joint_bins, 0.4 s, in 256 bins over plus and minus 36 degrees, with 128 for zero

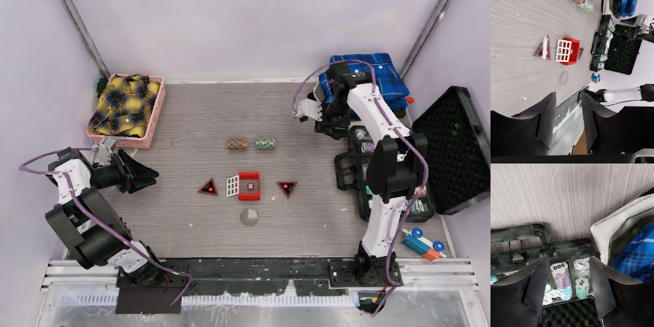R joints 10 115 106 -69 -4 -75, 423 -255 130, 19 11 -98, 98 -9 18, 48. L joints 37 83 55 -63 63 8, 244 304 159, 53 -71 -46, 18 -44 88, 33. Camera -179 21 955, 50 2 -87, 0 -100 -2

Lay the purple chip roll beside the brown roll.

80 145 154 98 122 83 137 128 128 128 128 128 128 96
